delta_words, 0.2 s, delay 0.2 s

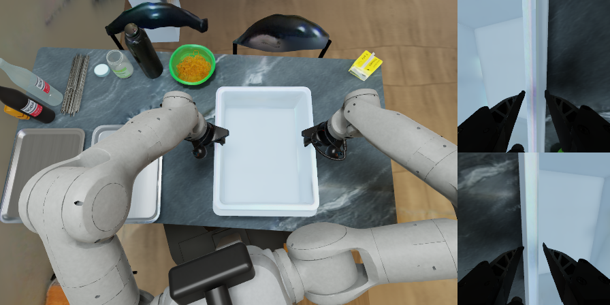R 266 804 230, -17 99 0, -99 -17 1, 42. L -49 805 233, 34 94 -1, -94 34 2, 42. Camera 970, -1 97 24, 100 2 0

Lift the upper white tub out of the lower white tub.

R left 1 down 3 near 1 tipaway 0 close 42 L right 3 down 1 away 1 tipaway 0 close 42
